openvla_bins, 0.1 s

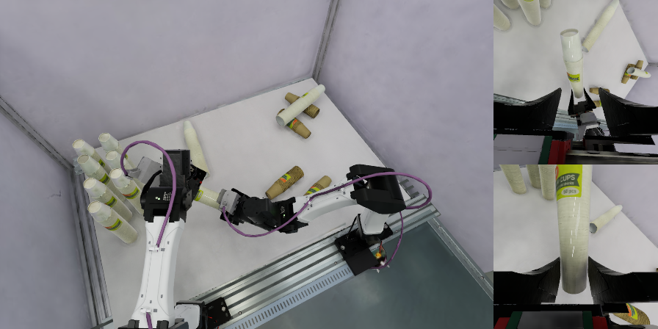R -70 131 947, -82 -22 53, 37 -91 19, 46. L -164 66 812, -24 -9 97, 46 -89 3, 80. Camera 1002, 0 -51 -86

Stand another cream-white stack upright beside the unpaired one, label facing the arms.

128 128 128 128 128 128 96 129 127 128 129 128 130 238
